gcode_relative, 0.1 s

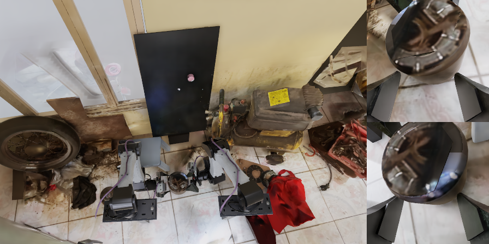R 188 -17 63, -4 92 -40, 94 -10 -34, 86. L 187 97 66, 12 -94 -33, -96 -3 -27, 87. Camera -112 34 1413, 46 -3 -89, -4 -100 1

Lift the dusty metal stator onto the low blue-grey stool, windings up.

T1 G91 G1 X-0.4 Y1.7 Z1.5 A0.4 B0.0 C0.4 S87.0
T2 G91 G1 X-1.9 Y-1.8 Z0.8 A-0.1 B0.0 C-0.5 S87.0
